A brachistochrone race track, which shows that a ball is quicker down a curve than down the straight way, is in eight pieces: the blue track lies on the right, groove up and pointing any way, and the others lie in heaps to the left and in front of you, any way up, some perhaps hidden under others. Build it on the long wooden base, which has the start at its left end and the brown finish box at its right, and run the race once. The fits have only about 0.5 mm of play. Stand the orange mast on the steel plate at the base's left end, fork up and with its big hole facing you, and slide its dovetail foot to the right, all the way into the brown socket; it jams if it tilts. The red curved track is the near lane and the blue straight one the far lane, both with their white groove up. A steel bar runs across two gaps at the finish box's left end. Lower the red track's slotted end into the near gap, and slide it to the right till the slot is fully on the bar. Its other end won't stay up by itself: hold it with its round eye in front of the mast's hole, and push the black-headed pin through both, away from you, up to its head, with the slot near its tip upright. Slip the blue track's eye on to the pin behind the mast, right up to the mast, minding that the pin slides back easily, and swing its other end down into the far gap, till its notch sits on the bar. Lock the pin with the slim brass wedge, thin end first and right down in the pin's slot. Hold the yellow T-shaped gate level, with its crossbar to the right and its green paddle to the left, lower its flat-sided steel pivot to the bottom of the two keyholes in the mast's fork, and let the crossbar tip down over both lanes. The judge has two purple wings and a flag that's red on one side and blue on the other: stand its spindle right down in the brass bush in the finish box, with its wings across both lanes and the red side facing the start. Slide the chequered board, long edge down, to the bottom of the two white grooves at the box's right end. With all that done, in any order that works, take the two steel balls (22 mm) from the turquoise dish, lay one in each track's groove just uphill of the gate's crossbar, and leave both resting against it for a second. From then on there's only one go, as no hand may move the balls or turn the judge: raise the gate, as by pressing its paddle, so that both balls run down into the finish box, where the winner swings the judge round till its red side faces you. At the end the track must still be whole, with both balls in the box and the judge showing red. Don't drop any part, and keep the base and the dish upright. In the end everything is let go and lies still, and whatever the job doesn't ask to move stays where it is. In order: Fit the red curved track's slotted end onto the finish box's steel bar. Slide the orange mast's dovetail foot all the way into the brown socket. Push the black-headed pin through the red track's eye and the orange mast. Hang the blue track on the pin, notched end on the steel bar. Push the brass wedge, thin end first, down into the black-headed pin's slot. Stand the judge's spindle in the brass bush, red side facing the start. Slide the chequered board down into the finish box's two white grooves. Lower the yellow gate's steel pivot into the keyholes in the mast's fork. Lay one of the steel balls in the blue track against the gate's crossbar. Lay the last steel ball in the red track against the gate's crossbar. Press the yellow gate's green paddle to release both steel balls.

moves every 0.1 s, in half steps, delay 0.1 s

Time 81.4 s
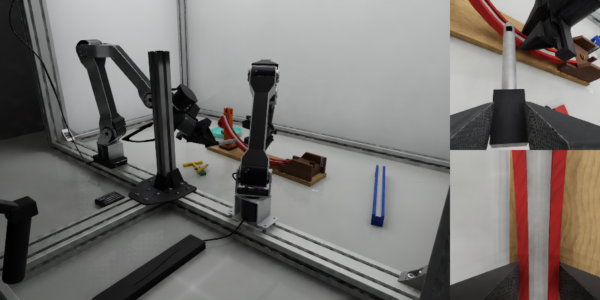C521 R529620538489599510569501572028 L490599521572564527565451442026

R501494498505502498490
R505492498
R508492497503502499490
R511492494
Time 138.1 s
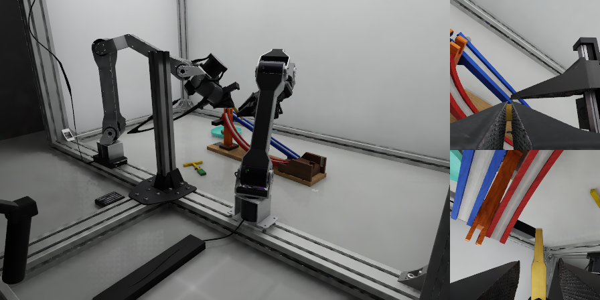C521 R511580548421551535478529407032 L507574548560554559579449465006

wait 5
R513494495
R524486489
R535478478497502497500 L507494509501504507496
R543474471495502496500 L514490519504508515496
R515498461492504488500 L523478534504510521496
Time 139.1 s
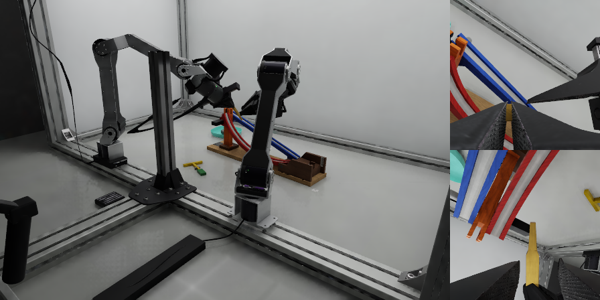C521 R515577544421553533479527406032 L508573550558557558581455463006

R488520456487506479500 L528472540504512526496
R460536450488506477500 L527468544503512523496
R451538453492506479500 L523468538501512518496
R449540452493506480500 L517470536500510515496
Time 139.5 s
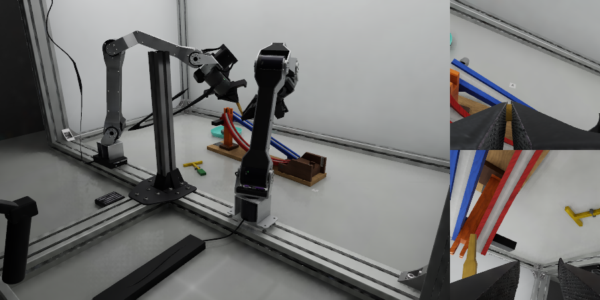C521 R512584536432566532477522405032 L512570558552566555584472454006

R463524465497502488500 L512478523501506509496
R467528464499506487500 L509484525499508513496
R470540459498512480500 L507490534498514519496
R466542453498510480500 L508488543500512520496
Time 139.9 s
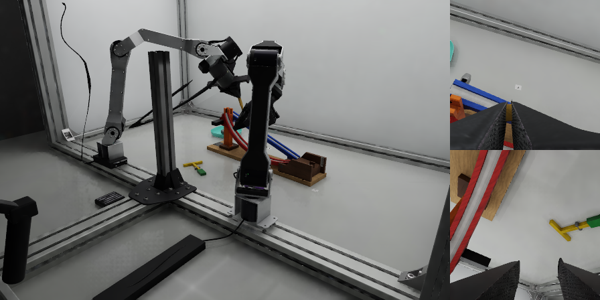C521 R507591530443575534473522406032 L513568564547572551583482448006

R470536468507506479500 L505492550498514521496
R478534484515506474500 L502500555496520524496
R487524510521502470500 L496506566494520524496
R493512532524496469500 L493508562492520523496
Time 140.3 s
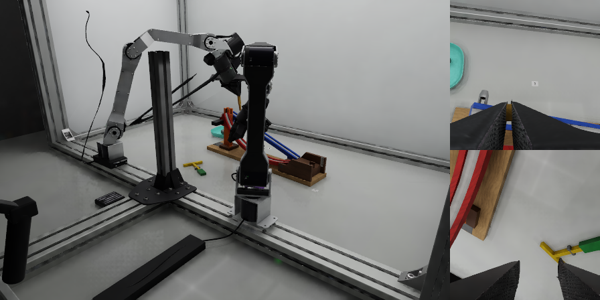C521 R503599526459581542473534410032 L513569575539581543578495437006

R497502547526494470500 L493504551493516517496
R498498551526494470500 L496500540493512510496
R495494552525496472500 L498496519497508503496
R492490553527498472500 L502494505
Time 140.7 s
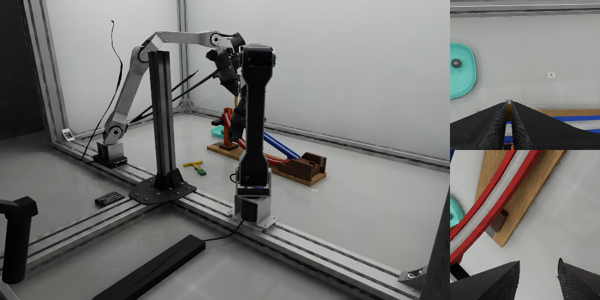C521 R504598536475579556484554417032 L511571583535587536572500431006

R491482553530500471500 L503496499
R490478550530500471500 L503496499
R484474548529502473500 L503496497
R484474543527502477500 L503496497
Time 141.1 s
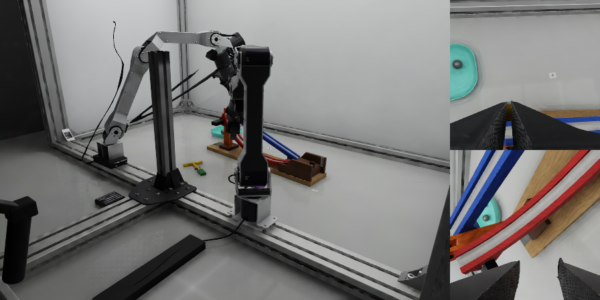C521 R504593547492569572496572431032 L511571583535587536572500431006

R485482526517500486500
R488484519514502488500
R491482520516504487500
R488482519515502489500
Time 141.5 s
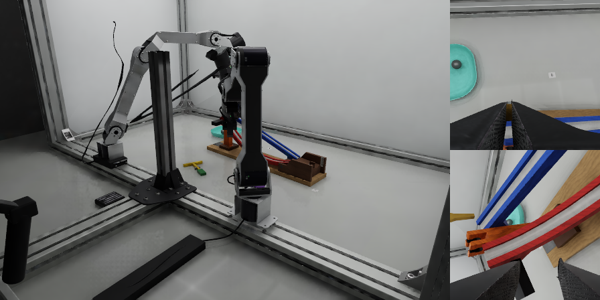C521 R503589552500559580502580441032 L511571583535587536572500430006

R490486513510502491500
R493492510507500494500
R494492508507500494500
R494490508509502495500
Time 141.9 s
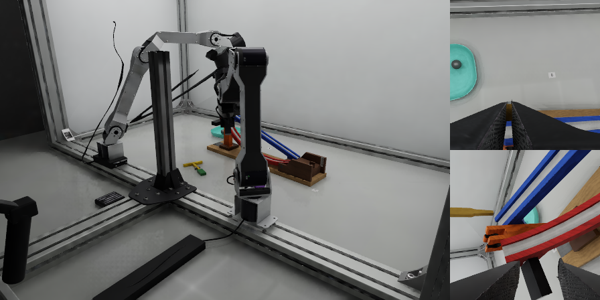C521 R502587554504555584505584445032 L511571583535587536572500430006

R492488509509502493500
R492488509509502493500
R493494506506502496500
R495498502
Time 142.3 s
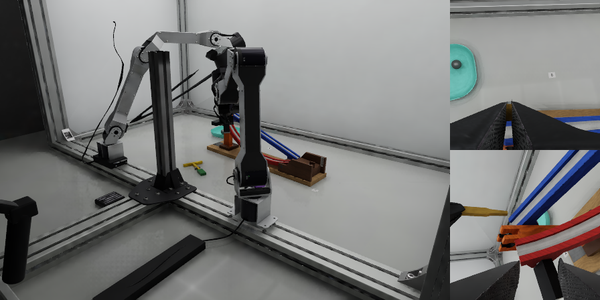C521 R501584556507549587507587450032 L511571583535587536572500430006

hold
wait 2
R517486490501500494500
R535470480502498490500
R554450464505498487500
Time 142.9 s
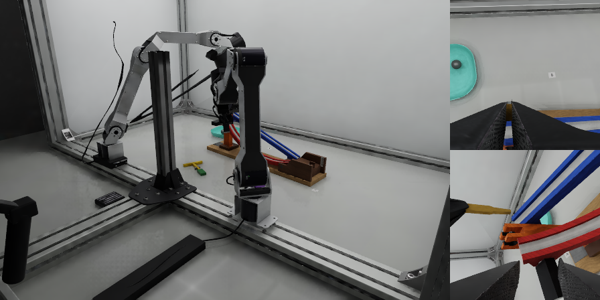C521 R502582554508548587511586451032 L511571583535587536572500430006

R569440451507498483500
R566442448506498481500
R561448448506498481500
R549460458504498486500
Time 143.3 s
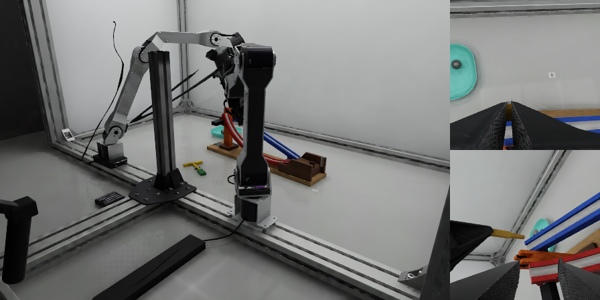C521 R514573546512544589525586455032 L511571583535587536572500430006

R541474470497494486500
R535480478493488482500
R527500498487484484500
R520516515484480487500
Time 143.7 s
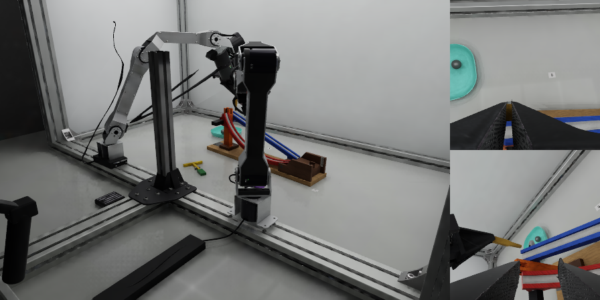C521 R519570541509547588539579453032 L511571583535587536572500430006

R514526528482474490500
R514534528480474491500
R517536527479474493500
R517536527480472496500
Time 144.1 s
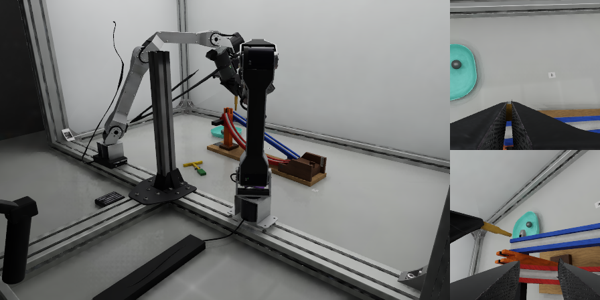C521 R520575546495557582554570454032 L511571583535587536572500430006

R521536526482470497500
R522536525483470499500
R526534522486470503500
R525530517490472504500
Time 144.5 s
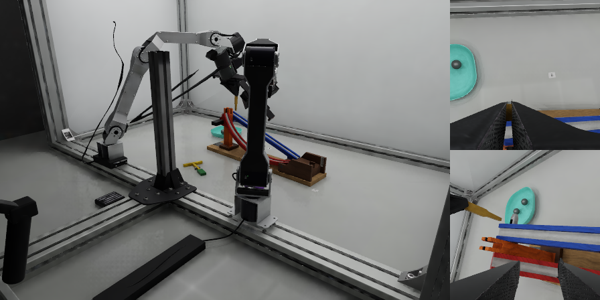C521 R522580551477565573566565462032 L511571583535587536572500430006

R523524512492484503500
R520518509494486504500
R515514506496484505500
R519512506498486506500
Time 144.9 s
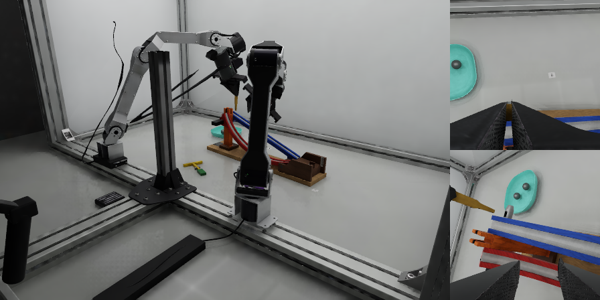C521 R524583553467566567569566469032 L511571583535587536572500430006

R517512505498488506500
R517512505498488506500
R516510504498488506500
R514508502498492504500
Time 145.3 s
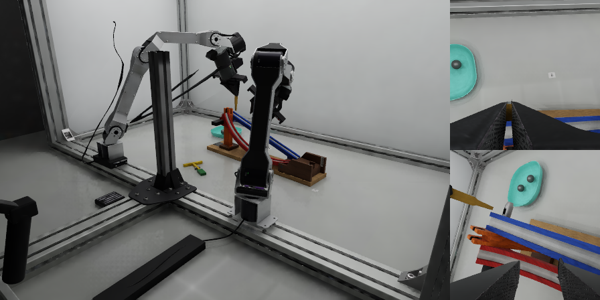C521 R527585554458565563570568476032 L511571583535587536572500430006

R511506500
R504502500
hold
hold
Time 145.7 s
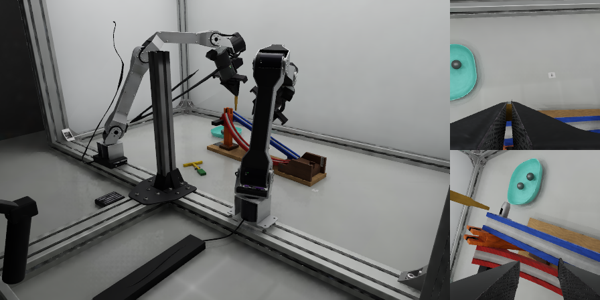C521 R528586554457565562570568477032 L511571583535587536572500430006

hold
hold
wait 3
L500498500503500499496
L501498498505498498496
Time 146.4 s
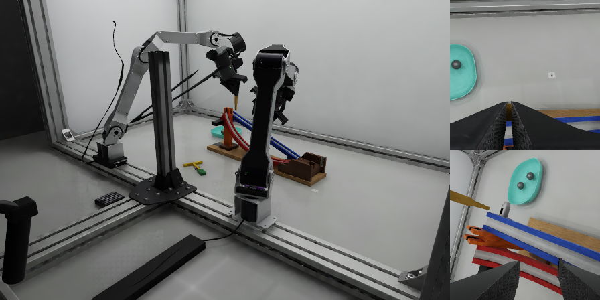C521 R528586554457565562569568477032 L512571583536586536572499430006

L499504497
L499510497
L497516501
L497510503
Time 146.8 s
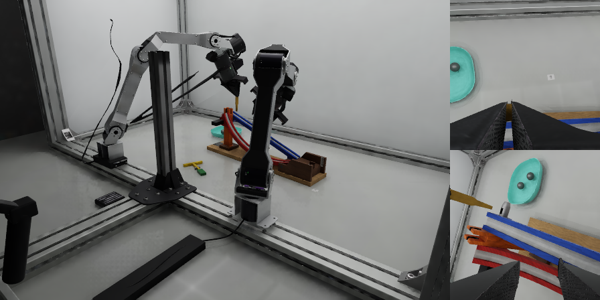C521 R528586554457565562569568477032 L512573583536585537572500430006

L497502503
L497496501
L497496501
L497496503
L498496504
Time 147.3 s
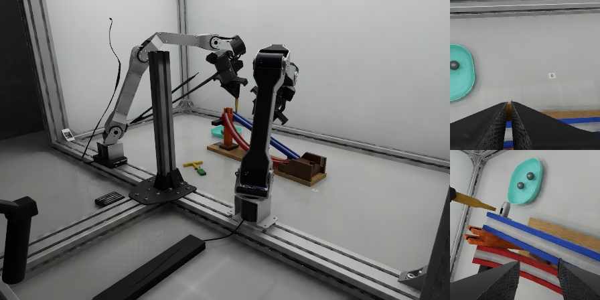C521 R528586554457565562569568477032 L512573583536586537572500430006

hold
hold
hold
L498506499
L498512499
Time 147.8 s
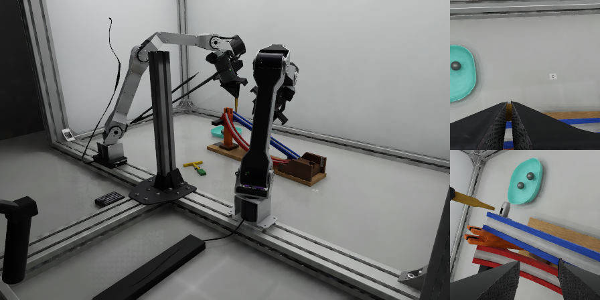C521 R528586554457565562569568477032 L512573583536585538572501430006

L498512499
L500514500
L500514500
L500512500
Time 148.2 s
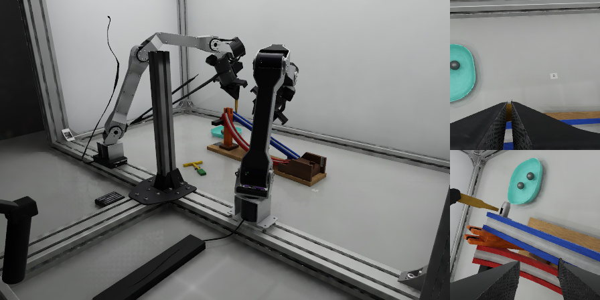C521 R528586554457565562569568477032 L512575583536585538572501430006

L499508497
L499504497
L500504496
L502504494
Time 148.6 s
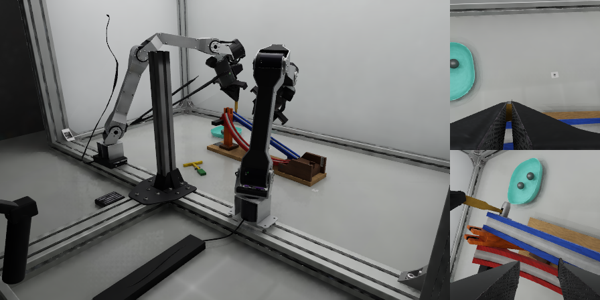C521 R528586554457565562569568477032 L511576583536585538572501431006

L504506495
L505506493
L502504496
L500502500
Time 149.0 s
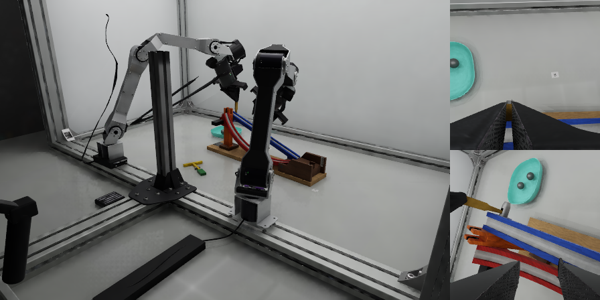C521 R528586554457565562569568477032 L512577582536585539572501431006

L497502501
L497502503
L499506497
L502508494
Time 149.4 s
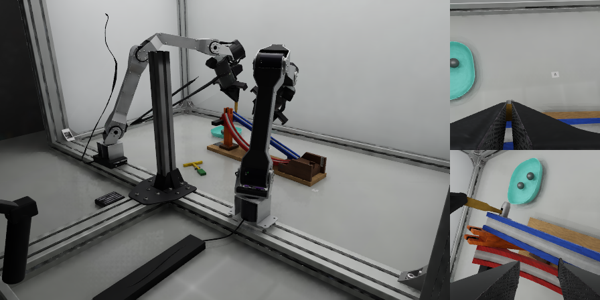C521 R528586554457565562569568477032 L511577582536585539572501431006

L503512497
L504514502
L505516504
L504518502
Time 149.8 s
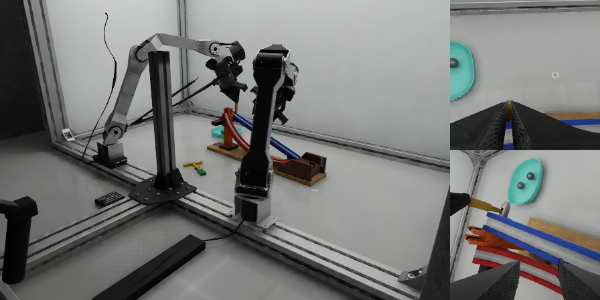C521 R528586554457565562569568477032 L512578583536585539572501431006

L503522499
L501522498
L503522499
L503522499
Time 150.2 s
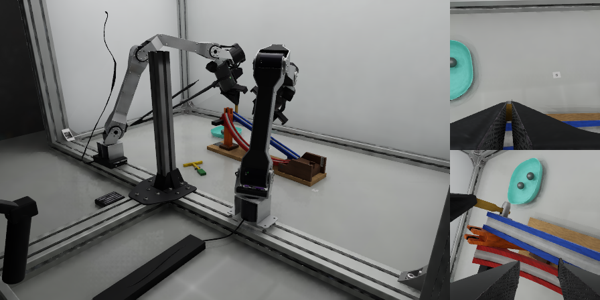C521 R528586554457565562569568477032 L512580583536585539572501431006

L503522499
L501516498
L501512498
L503508499
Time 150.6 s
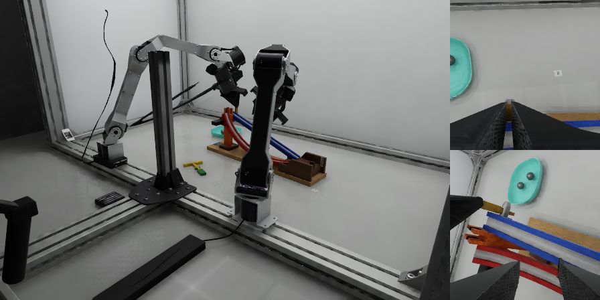C521 R528586554457565562569568477032 L512583583536585539572501431006

L503506499
L503504499
L503504499
L503506499
L501506498
L501504498
hold
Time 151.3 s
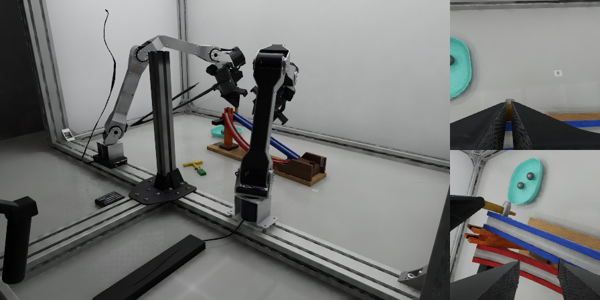C521 R528586554457565562569568477032 L512583583536585539572500431006

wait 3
L500502500500502500522
L500502500500502500522
L500500500500500500516
L497496501
L499496502
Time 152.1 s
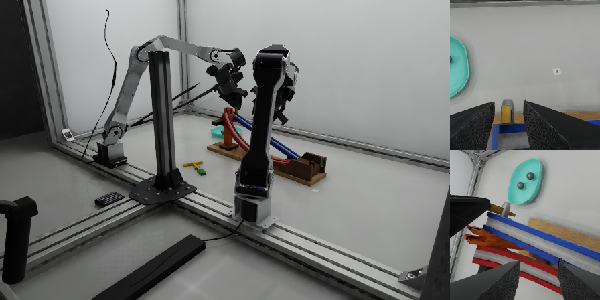C521 R528586554457565562569568477032 L512584583536585538572500430027

L500496500
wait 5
R521498487499506497500 L496486494
R541494476496512494500 L492472488
R559488464496518490500 L492462479
R566486457494520489500 L499456471499498497500
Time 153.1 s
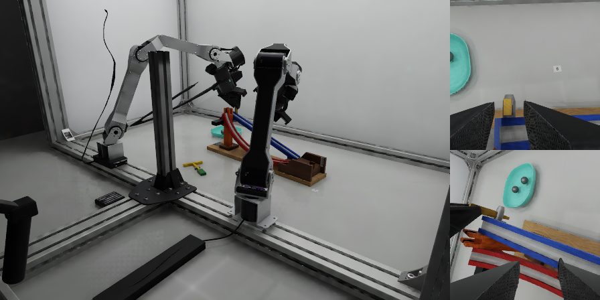C521 R534585551463568564570565471032 L511581581536586537572500430027

R559486460496516490500 L500464474
R557488459496518490500 L512474468496498500500
R557490453494520489500 L521480457491494501500
R558488446492520488500 L530482450491496501500
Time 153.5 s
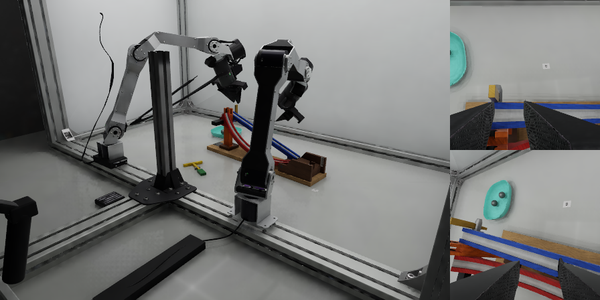C521 R545583543475573564570559460032 L512575574536587535574497432027

R556486446492518488500 L534494445490496502500
R552488444493518491500 L538498442488494502500
R552490444493520491500 L543500436488494502500
R534492460495514491500 L529498458493496501500
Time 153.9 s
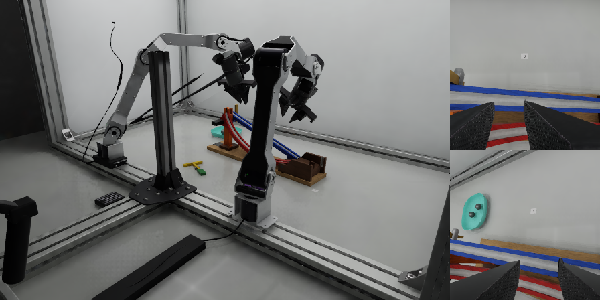C521 R555582533488577562568552448032 L519575562533590529577493436027

R531492459495512491500 L525498456493496501540
R535492448493514491500 L524502445490492502540
R544492438491518490500 L530506430490494502540
R531492459494512493500 L520504452495498502528
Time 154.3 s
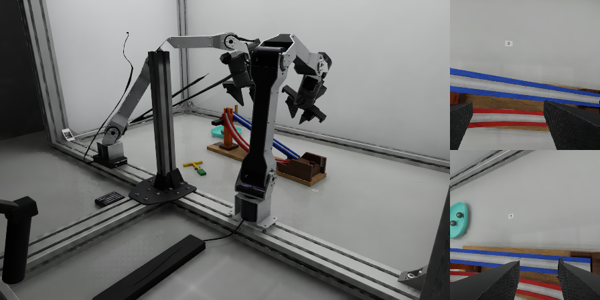C521 R562581524499580559566545440033 L524576551530592525580490440073

R527494457494512493500 L514504456495496502515
R531496443491516492500 L515506445492492503505
R536494431489520491500 L519512425491494505500
R523492456494512493500 L513510449494498504500
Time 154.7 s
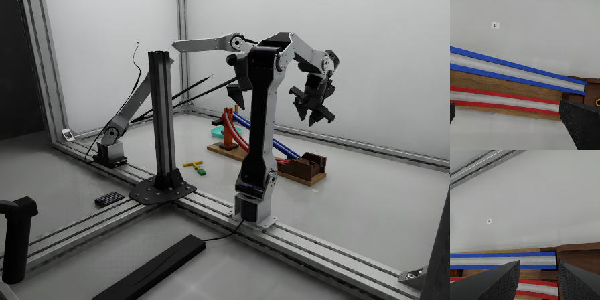C521 R568580515508584554562539431033 L527578541526594522582490444088

R522492453494512493500 L510512456495496502500
R525496441491516492500 L507520449494490504500
R530496426489520491500 L508526430493492506500
R525494426489518491500 L508540425495496507500
